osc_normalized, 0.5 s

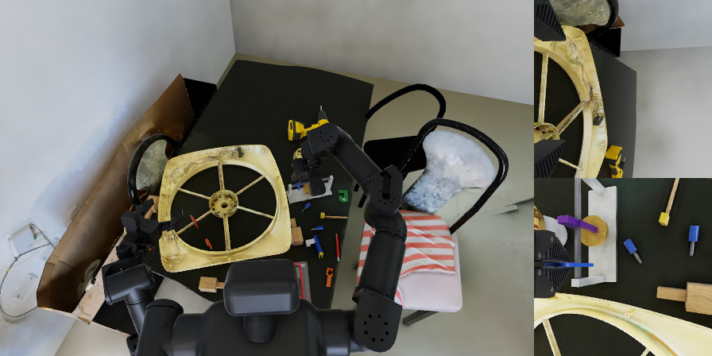R 593 -160 159, 29 5 -96, -18 98 0, 5. L 481 329 220, 92 -28 -27, -29 -96 2, 108. Camera -105 -22 1185, 57 -1 -82, -4 -100 -2

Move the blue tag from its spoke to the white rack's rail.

[0.002, -0.001, -0.049, 0.000, 0.000, 0.000, 1.00, 0.000, 0.000, 0.000, 0.000, 0.000, 0.000, -1.00]
